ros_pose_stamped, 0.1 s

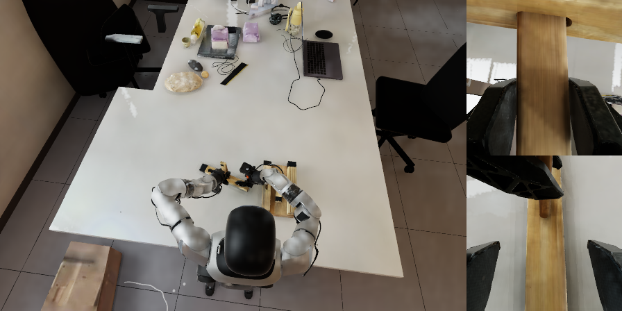R 344 33 73, 25 69 -68, 94 -34 -1, 52. L 371 92 59, 69 -37 -62, 35 92 -17, 26. Camera -146 40 1057, 52 3 -86, 9 -100 3
right_pose: {position: {x: 0.3439, y: 0.0331, z: 0.0735}, orientation: {x: -0.752, y: -0.523, z: -0.326, w: 0.233}}
right_gripper: {position: 0.0523}
left_pose: {position: {x: 0.3709, y: 0.0922, z: 0.0585}, orientation: {x: 0.125, y: 0.892, z: -0.150, w: 0.407}}
left_gripper: {position: 0.0259}

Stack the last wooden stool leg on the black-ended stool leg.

right_pose: {position: {x: 0.3451, y: 0.0352, z: 0.0633}, orientation: {x: -0.753, y: -0.522, z: -0.327, w: 0.232}}
left_pose: {position: {x: 0.3678, y: 0.0961, z: 0.0527}, orientation: {x: 0.125, y: 0.895, z: -0.146, w: 0.402}}
left_gripper: {position: 0.0000}
